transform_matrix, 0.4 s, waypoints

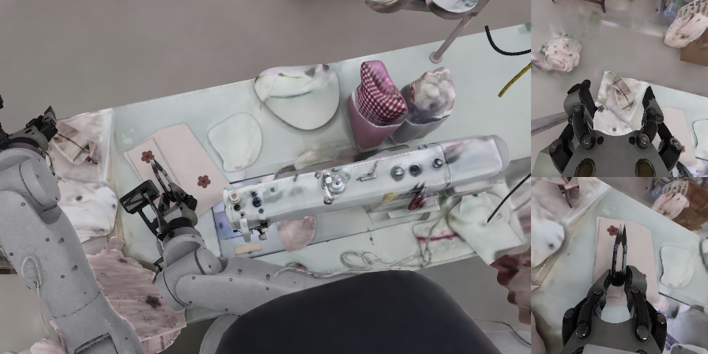R 411 191 64, 78 15 -61, 34 -92 20, 24. L 578 412 201, 74 20 -64, 26 -97 0, 84. Camera 211 25 1006, 20 -4 -98, -22 -98 0
right matrix: 0.530 0.338 0.778 0.411 0.364 -0.919 0.151 0.191 0.766 0.203 -0.610 0.064; gripper: 0.024
left matrix: 0.621 0.261 0.739 0.578 0.168 -0.965 0.200 0.412 0.765 0.000 -0.644 0.201; gripper: 0.084

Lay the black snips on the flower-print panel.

right matrix: 0.540 0.145 0.829 0.447 0.294 -0.955 -0.024 0.141 0.789 0.257 -0.558 0.041; gripper: 0.000
left matrix: 0.621 0.261 0.739 0.578 0.170 -0.965 0.199 0.412 0.765 0.002 -0.644 0.200; gripper: 0.085
